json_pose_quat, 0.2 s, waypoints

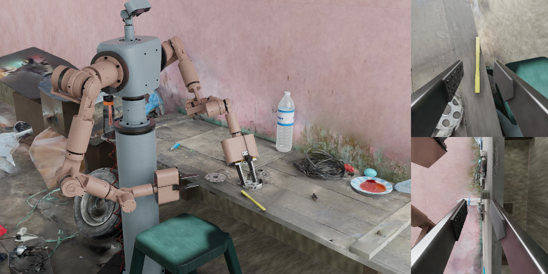R 292 -11 30, 72 69 1, 0 1 -100, 35. L 541 -55 88, 39 -31 -87, -63 -77 0, 46. Camera 940 -1679 884, -32 88 -34, 94 34 0
{"right": {"position": [0.292, -0.011, 0.030], "rotation": [0.655, -0.645, 0.281, -0.276], "gripper": 0.035}, "left": {"position": [0.541, -0.055, 0.088], "rotation": [0.086, 0.910, -0.326, 0.243], "gripper": 0.046}}

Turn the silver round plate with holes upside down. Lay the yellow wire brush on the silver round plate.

{"right": {"position": [0.294, -0.010, 0.029], "rotation": [0.654, -0.646, 0.281, -0.275], "gripper": 0.016}, "left": {"position": [0.542, -0.056, 0.084], "rotation": [0.085, 0.910, -0.326, 0.243], "gripper": 0.040}}
